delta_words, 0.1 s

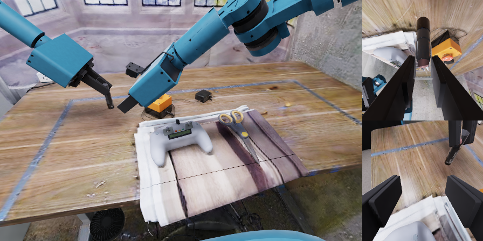R -124 224 355, -73 67 12, 16 0 99, 52. L -216 235 439, 68 73 4, -5 -1 100, 18. Base. Head -10 39. Camera 386, 0 63 78, 100 0 0

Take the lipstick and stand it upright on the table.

R open 1 L left 85 down 48 away 71 tipnear 1 ccw 14 tipleft 1 close 13 B500500500 E500500
